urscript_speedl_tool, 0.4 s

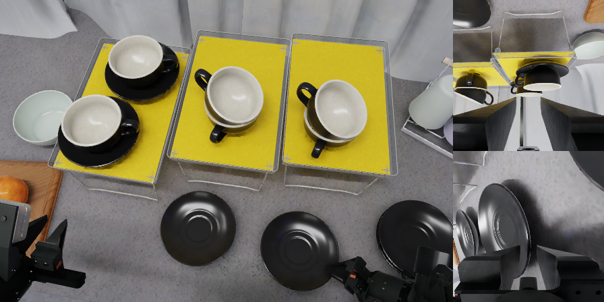R 193 724 91, -63 68 38, 59 73 -34, 22. L -250 492 123, 15 57 80, -98 -1 19, 28. Camera 752, -2 90 43, 100 2 0

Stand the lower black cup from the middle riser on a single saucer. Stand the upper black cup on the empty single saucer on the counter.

speedl(in_tool([0.026, -0.072, -0.105, -0.01, 0.00, 0.33]), a=5) # right
rq_move(191) # right
speedl(in_tool([-0.027, -0.066, 0.064, 0.10, 0.02, 0.07]), a=5) # left
rq_move(162) # left
